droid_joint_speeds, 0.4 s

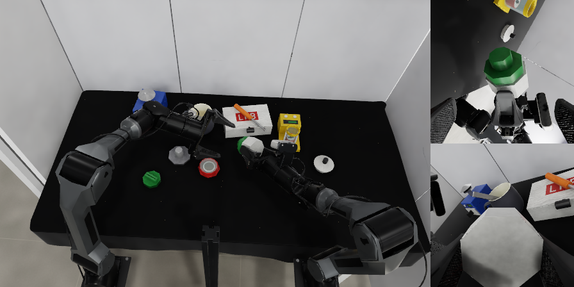R joints 24 76 -23 -20 -36 46, 310 -116 156, 78 58 -24, 39 -74 -54, 62. L joints -24 103 -79 -70 63 -15, 318 -27 192, -4 -90 -43, 44 -40 80, 99. Camera -243 -19 961, 58 1 -81, 2 -100 0

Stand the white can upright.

[-0.02, -0.03, 0.10, -0.01, -0.23, 0.01, 0.48, -0.08, 0.00, 0.06, -0.21, -0.05, 0.02, 0.00]
